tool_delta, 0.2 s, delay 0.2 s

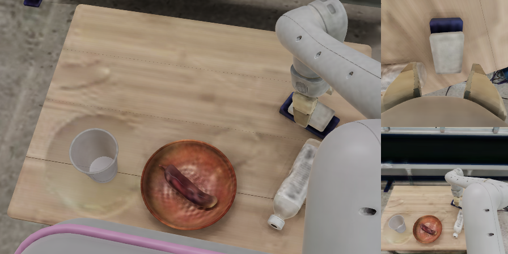R 287 991 497, 21 97 -15, 63 -2 77, 94. Camera 1068, 0 91 41, 100 0 0

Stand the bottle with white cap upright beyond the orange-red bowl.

R471449480502508550507
